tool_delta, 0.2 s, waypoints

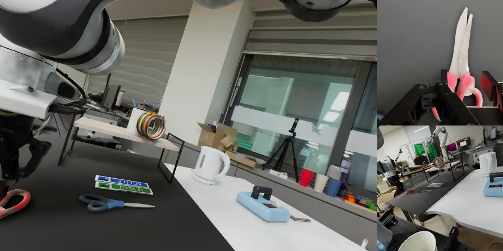R -273 194 284, 1 100 0, -92 1 -38, 49. Camera 264, 0 0 100, 95 -30 0

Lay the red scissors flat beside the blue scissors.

R501500502500500500499
